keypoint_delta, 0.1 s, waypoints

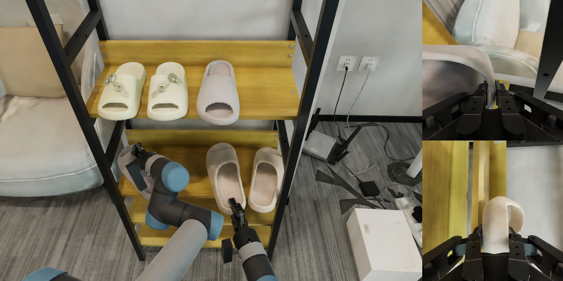R 59 889 554, -27 7 96, -1 -100 7, 28. L -270 837 731, -58 44 68, -32 -90 31, 10. Camera 1401, -1 72 69, 100 1 0

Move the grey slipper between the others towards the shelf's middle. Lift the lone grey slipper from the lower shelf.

R500504507467467491468523486 L489480482532524510526505512
